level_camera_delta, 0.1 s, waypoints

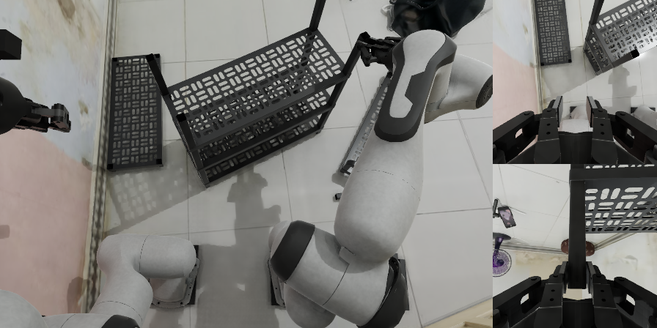R 323 648 580, -40 49 77, -89 0 -46, 21. L -316 443 232, 0 96 28, 100 0 0, 30. Camera 1190, 1 94 35, 100 -1 0

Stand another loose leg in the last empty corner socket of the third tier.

R500500500500500500529 L500500500500500499499
